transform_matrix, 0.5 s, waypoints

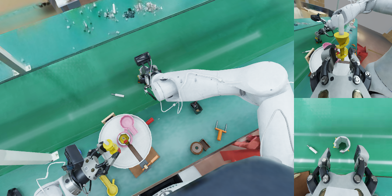R 588 -173 106, 71 2 -71, 4 -100 0, 77. L 296 97 269, 27 -96 -3, -92 -26 30, 36. Camera 216 4 910, 29 -14 -95, -44 -90 0
right matrix: 0.705 0.037 0.709 0.588 0.029 -0.999 0.023 -0.173 0.709 0.005 -0.705 0.106; gripper: 0.077
left matrix: 0.301 -0.915 0.268 0.296 0.058 -0.263 -0.963 0.097 0.952 0.305 -0.026 0.269; gripper: 0.036

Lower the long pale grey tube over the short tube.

right matrix: 0.704 0.038 0.709 0.588 0.031 -0.999 0.023 -0.173 0.709 0.006 -0.705 0.106; gripper: 0.076
left matrix: 0.056 -0.998 0.043 0.318 0.019 -0.042 -0.999 0.062 0.998 0.057 0.016 0.292; gripper: 0.000
